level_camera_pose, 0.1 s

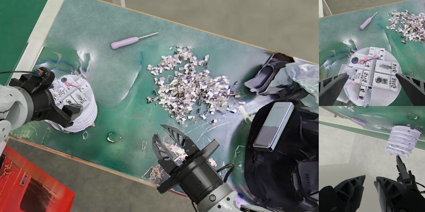R 3 912 324, -61 1 79, -76 26 -59, 21. L -207 950 420, 37 80 48, 80 0 -60, 77. Camera 1062, 0 92 39, 100 0 0
R501728331439501579424526441021 L448737355537580548580500440077

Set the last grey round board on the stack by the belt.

L447734353537580548580500439079
